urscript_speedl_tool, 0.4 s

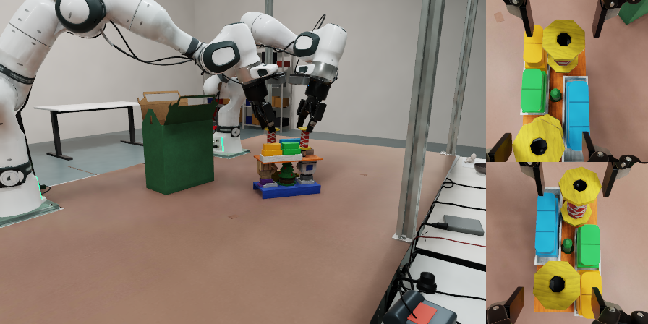R 87 172 1162, 33 94 9, 27 0 -96, 74. L 212 174 1181, -30 95 -7, -28 -1 96, 75. Camera 397, 0 24 97, 100 0 0

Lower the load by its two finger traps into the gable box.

speedl(in_tool([0.001, 0.000, -0.002, 0.00, 0.00, 0.00]), a=5) # right
rq_move(42) # right
speedl(in_tool([-0.001, 0.001, 0.000, 0.00, 0.00, 0.00]), a=5) # left
rq_move(41) # left
